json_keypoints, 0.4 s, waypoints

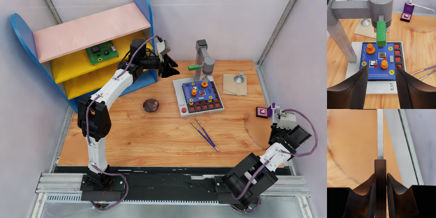R 204 -491 89, 73 -27 -63, -25 -96 12, 16. L 448 -32 294, 17 -97 -18, -98 -17 0, 41. Camera -180 -12 966, 52 4 -85, 2 -100 -4
{"right": {"points": [116.5, -457.7, 164.2, 208.3, -473.4, 86.3, 199.2, -507.9, 90.8]}, "left": {"points": [427.4, 84.6, 314.8, 417.8, -37.0, 293.7, 477.9, -26.5, 293.4]}}

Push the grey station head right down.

{"right": {"points": [113.7, -420.8, 158.7, 199.1, -436.3, 75.2, 194.4, -455.7, 76.4]}, "left": {"points": [429.1, 77.0, 323.3, 420.5, -45.1, 304.0, 480.9, -34.1, 305.0]}}
